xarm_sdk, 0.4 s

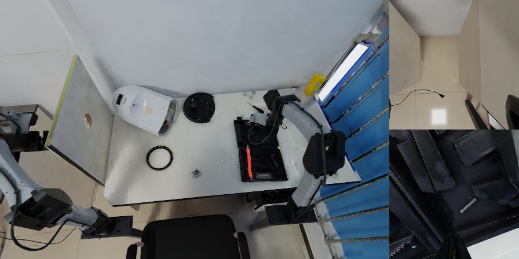R 355 -350 98, 2 0 -100, 89 -46 2, 3. L 273 568 300, 47 -1 -88, 0 -100 1, 98. Camera -102 15 956, 51 -2 -86, -6 -100 -1
right.set_servo_cartesian([355.4, -350.4, 97.9, 179.1, -0.3, 62.4])
right.set_gripper_position(27)
left.set_servo_cartesian([272.8, 567.5, 300.0, 179.1, -27.9, 0.6])
left.set_gripper_position(850)

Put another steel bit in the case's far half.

right.set_servo_cartesian([358.5, -351.0, 35.5, 180.8, 1.0, 64.8])
right.set_gripper_position(0)
left.set_servo_cartesian([272.8, 567.5, 300.2, 179.1, -28.0, 0.6])
